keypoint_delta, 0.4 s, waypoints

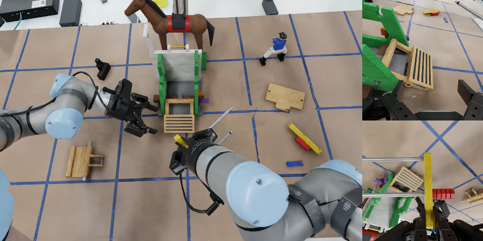R -26 568 186, -38 78 50, -73 8 -67, 13. L -117 713 315, 81 58 -11, 2 -21 -98, 87. Camera 791, -5 91 40, 100 5 0

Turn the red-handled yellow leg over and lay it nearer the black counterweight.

R494491491480494496500491514 L499500499501500497500501506
